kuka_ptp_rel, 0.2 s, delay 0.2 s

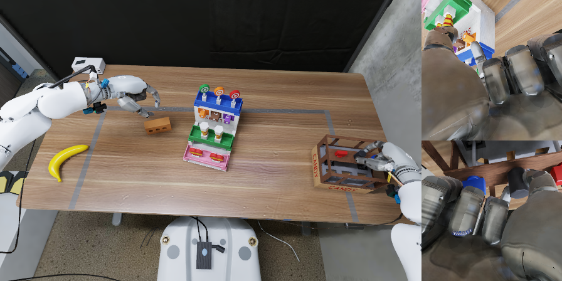R joints -84 -37 31 -125 -30 -33 35, 466 -502 161, 27 21 -94, -62 79 0, 22, tips -60 -149 228, -59 -179 229, -28 -145 132, -7 -147 129, 13 -153 122. L joints -3 68 67 -84 -5 -29 -25, 591 189 234, -11 -32 -94, 95 -33 1, 25, tips -66 150 217, -66 183 218, -33 152 123, -12 153 120, 8 159 113. Camera 157 1 848, 46 0 -89, 1 -100 0

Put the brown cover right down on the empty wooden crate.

R: PTP_REL {A1 0.05, A2 -0.04, A3 -0.01, A4 -0.01, A5 -0.01, A6 -0.08, A7 0.01}
R: GRIP(39.5)
R: SET_thumb({thumb_x -2.8, thumb_y 5.1, thumb_z 1.3})
R: SET_index({index_x -2.1, index_y -5.8, index_z 1.3})
L: GRIP(26.9)
